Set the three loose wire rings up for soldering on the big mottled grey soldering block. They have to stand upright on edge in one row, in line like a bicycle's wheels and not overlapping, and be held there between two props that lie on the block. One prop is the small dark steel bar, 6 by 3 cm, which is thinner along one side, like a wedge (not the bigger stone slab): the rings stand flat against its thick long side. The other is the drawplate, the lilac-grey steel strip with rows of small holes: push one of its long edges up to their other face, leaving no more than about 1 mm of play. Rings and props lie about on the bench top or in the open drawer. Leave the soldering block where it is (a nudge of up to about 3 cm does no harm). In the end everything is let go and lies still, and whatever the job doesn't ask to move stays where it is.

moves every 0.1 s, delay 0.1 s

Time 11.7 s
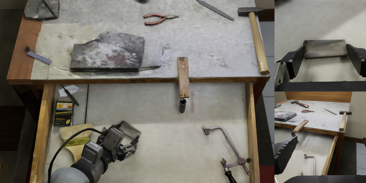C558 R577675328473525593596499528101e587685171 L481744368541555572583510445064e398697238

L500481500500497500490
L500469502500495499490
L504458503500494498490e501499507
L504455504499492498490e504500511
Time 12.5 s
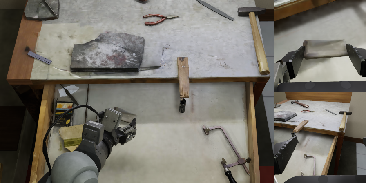C558 R577675328473525593596499528101e587685171 L479719371525562574594504465064e395690253

L499448533500489500490
L499457543499489500490
L497473544498489499490e520479546
L496482542499490500490
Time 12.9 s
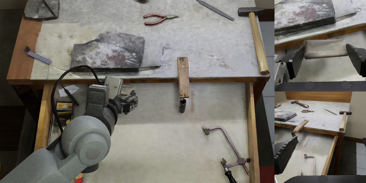C558 R577675328473525593596499528101e587685171 L478703385513564576598502481064e398680272

L496489538498491500490
L500494522498495499490e508483522
L497494524499494499490e505479522
L493495532499492501490
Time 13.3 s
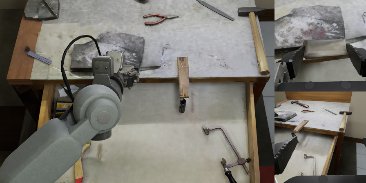C558 R577675328473525593596499528101e587685171 L476701396506566575600501491064e405674283

L496495534498492500490
L497498533498492499490
L495500532498492499490e515477523
L496500525499494499490e508474520
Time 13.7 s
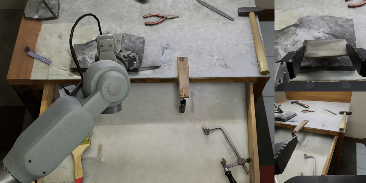C558 R577675328473525593596499528101e587685171 L476701409499569572600500502064e412669291

L495503519500495501490
L499510513499495500490
L502511509499496500490e507488509
L500509505e500486508
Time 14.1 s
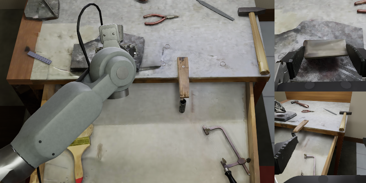C558 R577675328473525593596499528101e587685171 L475705415494570571600499509064e415664296

L499506503500499501490
L498507501
L501505501500499500490
L503505500e499492503
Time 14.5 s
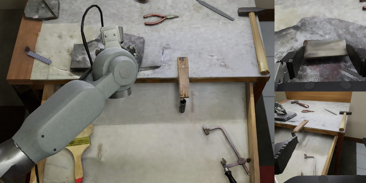C558 R577675328473525593596499528101e587685171 L474707416492571570599500510064e415660297

L503507499e498491504
L500504500
L499505500
L499505499
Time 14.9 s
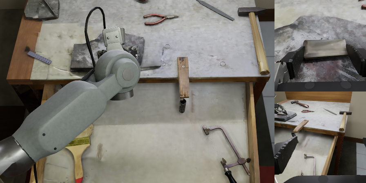C558 R577675328473525593596499528101e587685171 L475708416493570571599500510064e415659298

L499505499
L499505499e499495502
L499505499e499495502
L499505498
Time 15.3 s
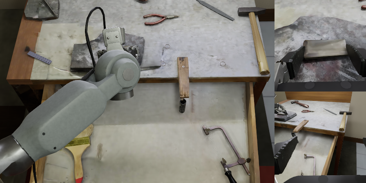C558 R577675328473525593596499528101e587685171 L475708416493570571599500510064e415658298

L499505498
L499505498
L499505498
L499505498
L499505498
L499505498
L499505498
L499505498
L499505498
L499505498499499500521
L499505498499499500521
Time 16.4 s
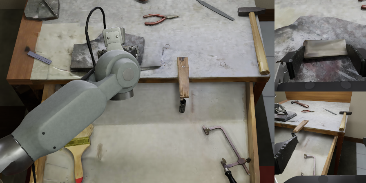C558 R577675328473525593596499528101e587685171 L475708416493570571599500510065e415658299

L499505498499499500518
L500503499500500500506
L500502499
L500502499
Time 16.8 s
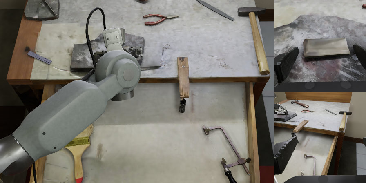C558 R577675328473525593596499528101e587685171 L475709416492570571599500511084e415658299

L500502499
L500502499
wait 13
R499501504499503502460 L500499498
R498502507499506505460 L500497497
R492503515498510511460e494511509 L501491494
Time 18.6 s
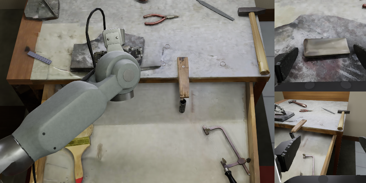C558 R577676330477525594597502523072e585688174 L474709416492570571599500511084e414657298

R490505521496515515460e491517518 L503485493
R484507527495517519468 L501478489502502499500e485489498
R481506532495519523481 L499473487503503499500e478487495
R479504535495518525494e464539557 L489474484504504500500
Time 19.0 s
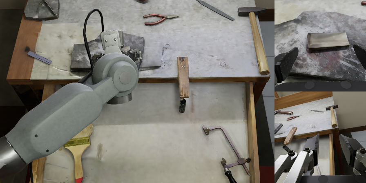C558 R576681340497530595595529494030e576698185 L472705410492570571599501510084e408656296

R479503536495517526500e466532562 L488478479505506499500
R482507536493516526500 L483482475505507499500
R481508537492516527500 L483483473506508499500
R482506538492515527500e451511573 L481481472506508499500
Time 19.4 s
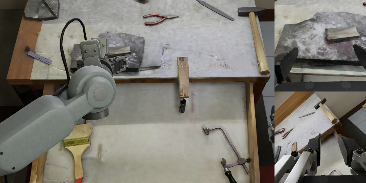C558 R571686353509541591573559466030e558710211 L464700401499566575600500501084e393653287

R481507539492514528500e470501570 L479482470506508499500
R485510538490513527500 L477481469507508499500
R483511538489512527500 L476482467507509499500
R485510538488512527500e505485564 L475482466507509499500
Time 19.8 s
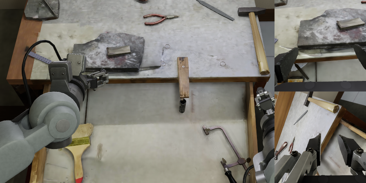C558 R564690367507557582535576445030e546709239 L453696388508561579599499490084e376649271

R485511538487511527500e507480562 L473482465507509500500
R488512538485510526500 L473482464507509500500
R488513537484510526500 L471483463507509499500
R488514536482510526500e621454542 L475486467505508499500
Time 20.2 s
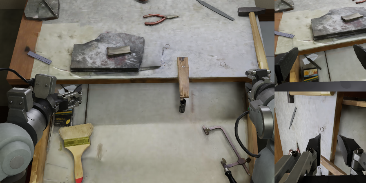C558 R556693382491570571495571429030e555700262 L440690374519553582597499477084e362640250

R498523533478511523500e593448543 L477489471504506500500
R499524534477511522500e539450545 L486489481504504500500
R493520534478509522500 L491493487503503500500
R495519531478509520500 L500494494
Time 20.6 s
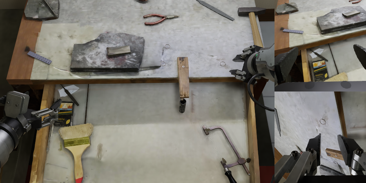C558 R553701395473582550465540415030e578682278 L432688366524550583596500472084e357632235

R492521528478509520500e491453543 L501495498
R495521521481507515500 L505494500
R497521516484505512500 L504494501
R497516509490503508500 L504494501
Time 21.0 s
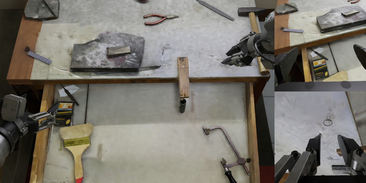C558 R549708404456584531451507413030e575668291 L431689365525550583596500471084e357630233

R500511504494503504500 L504494501
R499505501497501502500e505491503 L503495501
Re507494501 L502496501
R504501500 L501497501
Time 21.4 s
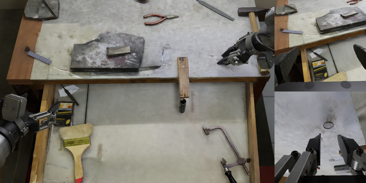C558 R549711405453584528450501414030e574662295 L432688365525550583596500471084e357630233

R502501500 L501498501
hold
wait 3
R502503499
R503506498
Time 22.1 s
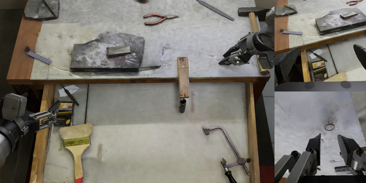C558 R549711405454584528449501414030e575661295 L432687365525549583596500471084e357630233

R503508497
R503507497
R501504498e509501497
R500503499e508500497
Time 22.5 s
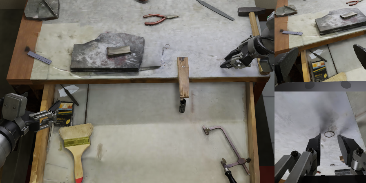C558 R550713404453583528449500414030e576662294 L432687365525549583596500471084e357630233

R502506499
R500503500500500500495
R500503499500500500495
R500503499500500500493
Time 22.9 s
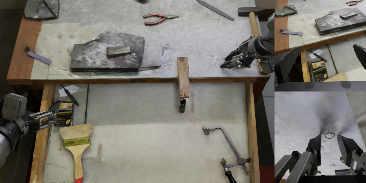C558 R551714404453584528449501414026e577662294 L432687365525549583596500471084e357630233

R500503499500500499493
R500503499500500499493
R500503499500500500493
R501503499499500500493
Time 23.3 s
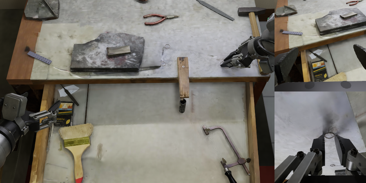C558 R550714404454584528449501414018e577663294 L432687365525549583596500471084e357630233

R501503499499500500493
R501502499500500500495
R500502499500500499495
R500502499500500499506
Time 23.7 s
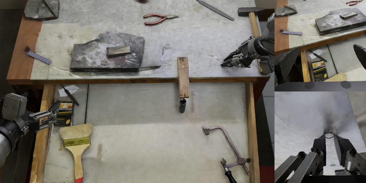C558 R550714404453584529449501414018e577663294 L432687365525549583596500471084e357630233

R500502499
R500502499
R500502499
R500502499
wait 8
R500499499
R500497499500498499500
R497490499502494496500
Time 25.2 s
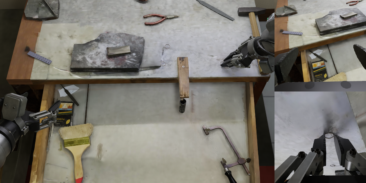C558 R551714404454584528450502414018e578663294 L432687365525549583596500471084e357630233

R495483500504492494500
R488478501507489492500
R483473502509487490500
R477475502510485490500e506494501
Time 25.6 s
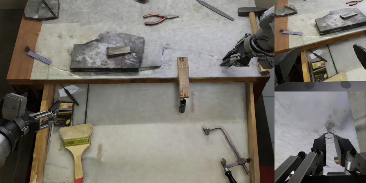C558 R548710403461588528463512408018e578662294 L432687365525549583596500471084e357630233

R474478501510485490500e506493501
R477482501509485489500
R474483501509485489500
R472484501509485489500
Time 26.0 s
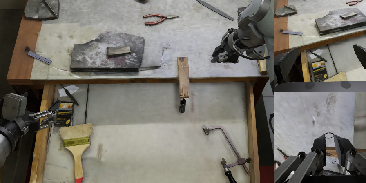C558 R540706403470590530485527405018e579661294 L432687365525549583596500471084e357630233

R471485500510485490500e503492503
R471486501510485490500e505490503
R475487500509485489500
R472487500509485489500
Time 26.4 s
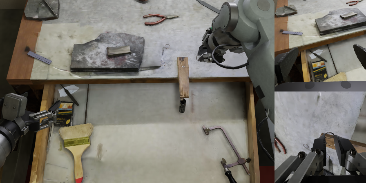C558 R530704402478591535510538408018e579659295 L432687365525549583596500471084e357630233

R471488500509485490500
R470489499509485490500e500487505
R471489499509486490500e502484506
R473489499509485489500
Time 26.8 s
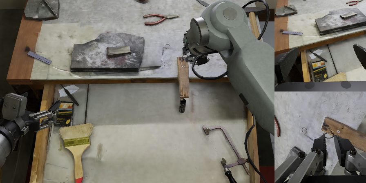C558 R520703402485590541533544417018e578657296 L432687365525549583596500471084e357630233

R473490499508485489500
R470491499508485489500
R469491499509485490500
R470492498509485490500e497486506
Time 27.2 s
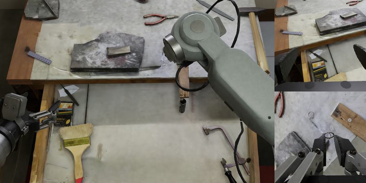C558 R511702402491587549557545431018e576654298 L432687365525549583596500471084e357630233

R471492498508485490500e497483507
R472491499508485489500
R472492499508485489500
R470493498508485489500
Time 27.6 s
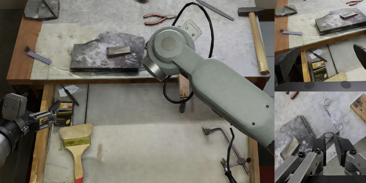C558 R502701402494583556576540449018e574650300 L432687365525549583596500471084e357630233

R471493499508486490500
R470494498508485490500
R471494498508485490500
R471494499508486489500
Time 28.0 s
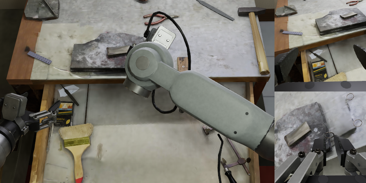C558 R492701402495577564590531470018e570648302 L432687365525549583596500471084e357630233

R471494500508486489500e489488506
R471495500508485490500
R475496502508486489500
R475498502507487490500
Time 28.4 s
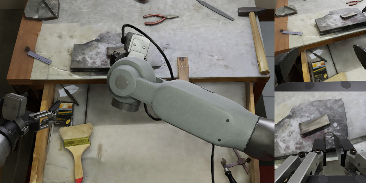C558 R482701403494570571598518491018e566646304 L432687365525549583596500471084e357630233

R476498502506488491500
R484497503505491493500
R487497503504493495500
R489497504503494496500
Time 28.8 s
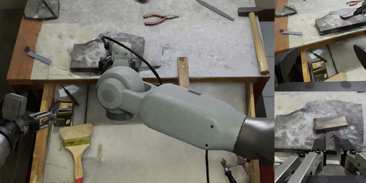C558 R475702404491566575600507506018e562644305 L432687365525549583596500471084e357630233

R490498504503495497500
R492497504503496497500
R492497502502496497500
R492497504502496497500
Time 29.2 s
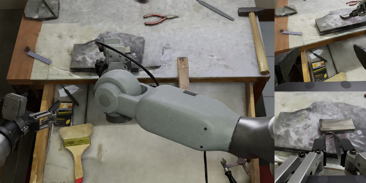C558 R472704406490564576599501512018e560644305 L432687365525549583596500471084e357630233

R494498505502496498500
R496498504502497499500e499503500
R498496502e500503499
R498496500
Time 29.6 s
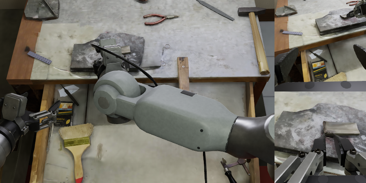C558 R471704407489562577599498516018e559644305 L432687365525549583596500471084e357630233

R498494500
R498494500
R498496500
R499497500
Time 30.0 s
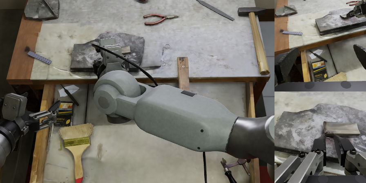C558 R471703407488562577599499516018e559644305 L432687365525549583596500471084e357630233

hold
hold
hold
hold
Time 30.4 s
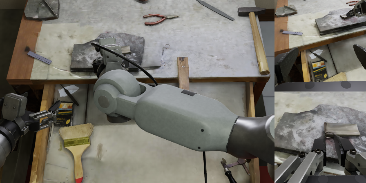C558 R470703407488562577599499516018e559644305 L432687365525549583596500471084e357630233

R500504502
R501507503
R502509504
R501510503
R501507503
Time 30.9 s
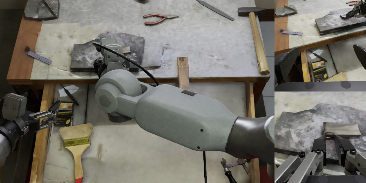C558 R471705409488562577599499516018e559645305 L432687365525549583596500471084e357630233

R501507503
R500507504
R499507503
R500504502
